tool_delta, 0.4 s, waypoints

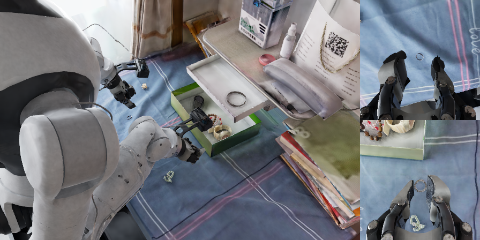R 61 846 580, 54 75 37, 57 0 -82, 20. L -165 829 782, 39 91 12, 31 0 -95, 37. Camera 920, 1 77 64, 100 -1 0

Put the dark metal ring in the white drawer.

R500500500500500500480 L467500522500490499501
